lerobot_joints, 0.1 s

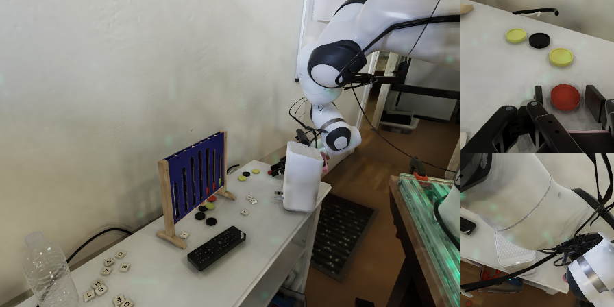R joints -9 76 -43 -110 135 91 33, 486 -359 15, 84 22 -50, 24 -97 -2, 49. Camera 336 571 515, 31 -85 -42, -94 -35 0
{"j1.pos": -9.0, "j2.pos": 76.5, "j3.pos": -42.9, "j4.pos": -109.6, "j5.pos": 134.7, "j6.pos": 90.9, "j7.pos": 33.2, "grip.pos": 56}

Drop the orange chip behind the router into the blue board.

{"j1.pos": -8.9, "j2.pos": 76.6, "j3.pos": -42.2, "j4.pos": -109.5, "j5.pos": 136.9, "j6.pos": 92.3, "j7.pos": 32.7, "grip.pos": 55}
